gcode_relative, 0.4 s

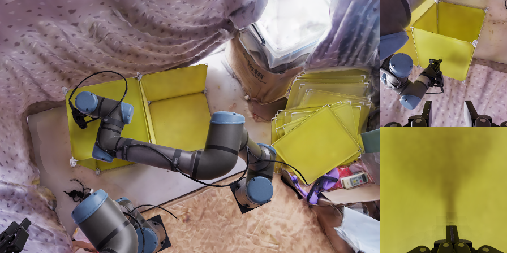R 571 234 395, 19 4 -98, 98 11 19, 0. L 196 476 798, 60 -37 -71, 15 92 -36, 41. Camera 69 29 1606, 24 -10 -96, -39 -92 0

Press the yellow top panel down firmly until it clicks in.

T1 G91 G1 X-0.2 Y-0.3 Z-6.5 A0.0 B0.0 C0.0 S0.3
T2 G91 G1 X0.0 Y0.0 Z0.0 A0.0 B0.0 C0.0 S40.2
